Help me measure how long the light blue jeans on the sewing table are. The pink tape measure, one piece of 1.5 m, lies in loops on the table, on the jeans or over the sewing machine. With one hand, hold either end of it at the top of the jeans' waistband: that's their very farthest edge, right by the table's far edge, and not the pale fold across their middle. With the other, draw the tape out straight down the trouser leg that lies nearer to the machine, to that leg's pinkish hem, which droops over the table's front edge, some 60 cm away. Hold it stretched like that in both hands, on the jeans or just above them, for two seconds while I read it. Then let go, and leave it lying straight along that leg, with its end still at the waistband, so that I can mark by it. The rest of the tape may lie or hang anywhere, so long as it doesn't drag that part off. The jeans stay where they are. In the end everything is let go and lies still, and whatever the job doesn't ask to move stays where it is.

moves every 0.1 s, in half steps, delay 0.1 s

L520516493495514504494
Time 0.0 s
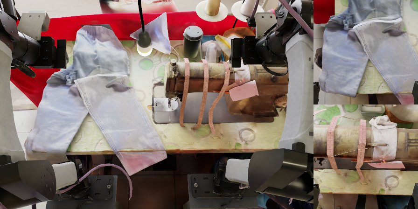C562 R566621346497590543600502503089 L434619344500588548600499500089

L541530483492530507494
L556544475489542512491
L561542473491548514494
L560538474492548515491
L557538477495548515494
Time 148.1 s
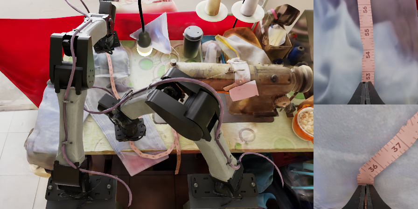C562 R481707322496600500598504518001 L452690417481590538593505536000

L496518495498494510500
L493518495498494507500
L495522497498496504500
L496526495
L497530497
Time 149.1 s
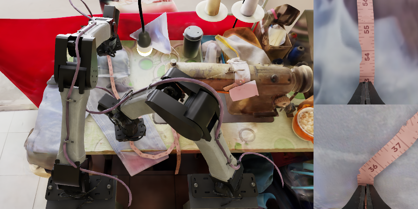C562 R481707322496600500598504518001 L452695417478590537593507537000

L498520494
L498520494
L498520494
L498520494
L498520494
L500500500500500500500
hold
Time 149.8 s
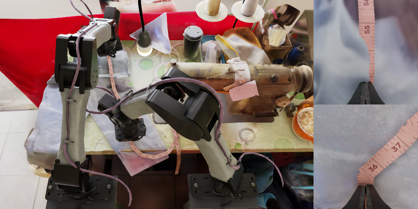C562 R481707322496600500598504518001 L452695417477590538592508538000

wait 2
R502492496
R503484495 L500502500
R506480489500496500499
R510478484500492500499
R517478474500484497499 L503502500
R522480470499478496499 L504502499
R525482468500472494499 L503502500
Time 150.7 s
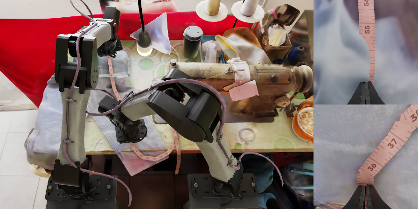C562 R483706319497600499598503522001 L452695417477590538592508538000

R528484468500470494499
R525484471500470494499
R522484476500472494499
R517486480500476497499
R514486485500482497499
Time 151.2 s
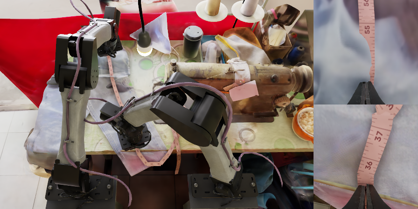C562 R487706315500600498594500535001 L452695417477590538592508538000

R511486491502488499499
R505484496500492500499
R503486497
R504488499
R503490500
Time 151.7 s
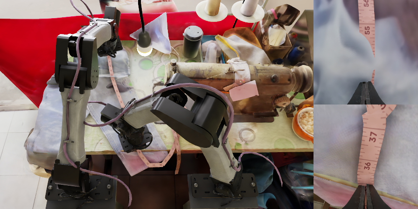C562 R488706314501600498592499540001 L452695417477590538592508538000

R501494504
R500496506
R499500508
R498502507
R497504508
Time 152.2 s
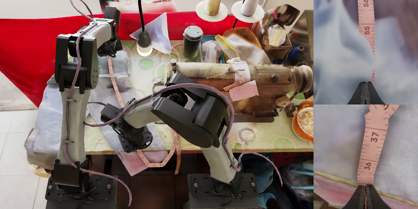C562 R488706314501600498591499542001 L452695417477590538592508538000

R497504508
R497504508
R497504508
R497504508
R498504507
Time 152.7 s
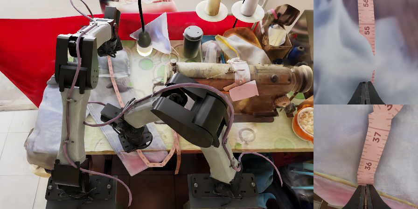C562 R487706314501600498591500542001 L452695417477590538592508537000

R498502504
hold
hold
hold
hold
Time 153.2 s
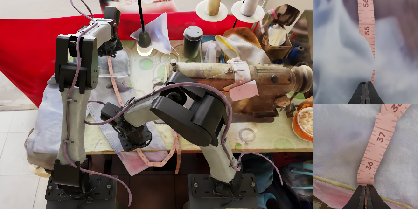C562 R487706315501600498591500542001 L452695417477590538592508537000

hold
R500500500500502500514
R502500499500500500506
hold
R500500500
hold
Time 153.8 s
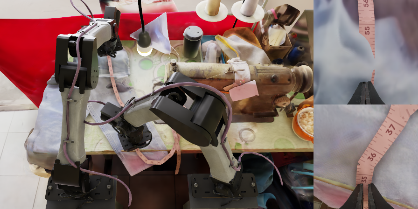C562 R487706315501600498591500542004 L452695417477590538592508537000

hold
hold
hold
hold
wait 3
R500500500500502500510
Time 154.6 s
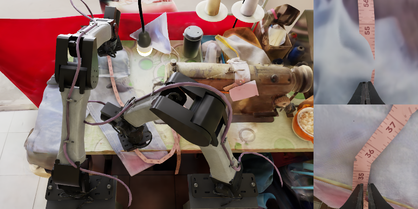C562 R487706315501600498591500542004 L452695417477590538592508537000

R500500500500500500510
R500500500500500500506
hold
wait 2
R500500500500500500509
R500500500500500500509
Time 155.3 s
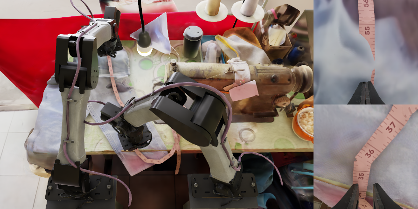C562 R487706315501600498591500542017 L452695417477590538592508537000

R500500500500500500505
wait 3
R500488500
R500474500
R502458499
R500440500
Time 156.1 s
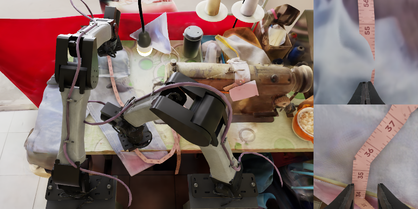C562 R488706315502600498591499542021 L452695417477590538592508537000

R497426500
R496420501
R502440499
R506462495
R509478495
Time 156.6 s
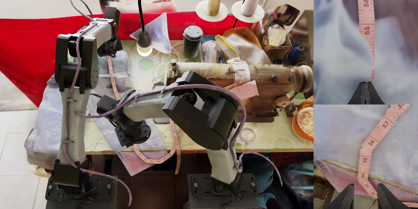C562 R486696315501600499591500542021 L452695417477590538592508537000

R505482496
R502482499
R500482500
R497484500
R496486501
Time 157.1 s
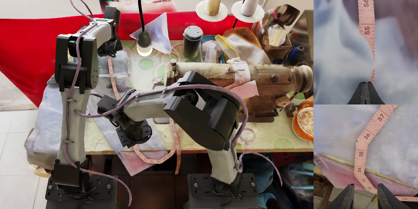C562 R488695315502600498591499542021 L452695417477590538592508537000

R496494501
hold
hold
hold
R509482495 L500498500
R518462493 L500496500
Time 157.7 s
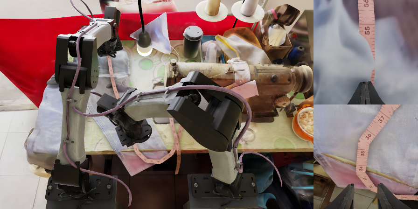C562 R487694315501600498591499542021 L452695417477590538592508537000

R529448491 L500492500
R538446488 L500486497
R551458485 L499472496
R562470483496500493500 L498458494
R572480479495500491500 L491438489
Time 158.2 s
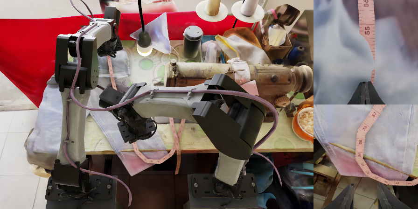C562 R491682314497600501591502541021 L452695417477590538592508537000

R574484481495500491500 L484418485
R576486481496498493500 L466398476
R575488483496498493500 L448378471505498503500
R572492482496496493500 L428364470511496504500
R568494483496496493500 L420360472517496504500
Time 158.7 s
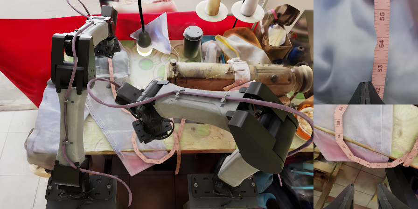C562 R503676312498600500592502540021 L448690411479593532593509536000

R555498484496496493500 L433380478517498504500
R543502486495496494500 L439390479514500504500
R531506489496498495500 L446398483514502504500
R526510490496498495500 L448402479514502504500
R521512490496498495500 L457410484514500504500
